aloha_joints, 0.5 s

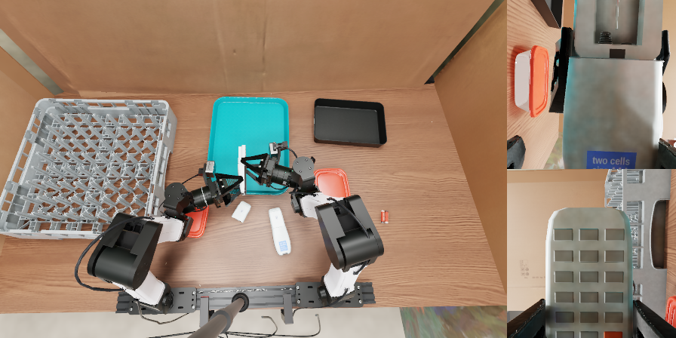R joints 16 109 41 63 -55 88, 376 -12 175, 34 94 -2, -2 -1 -100, 46. L joints -18 104 28 75 55 -91, 316 7 165, 31 -95 -2, 5 0 100, 77. Camera 54 -33 945, 37 0 -93, -4 -100 -1
[-0.306, 1.818, 0.481, 1.311, 0.959, -1.580, 0.82, 0.276, 1.905, 0.720, 1.107, -0.959, 1.540, 0.49]

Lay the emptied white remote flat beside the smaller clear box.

[-0.307, 1.819, 0.517, 1.308, 0.946, -1.583, 0.83, 0.276, 1.905, 0.720, 1.107, -0.959, 1.540, 0.02]
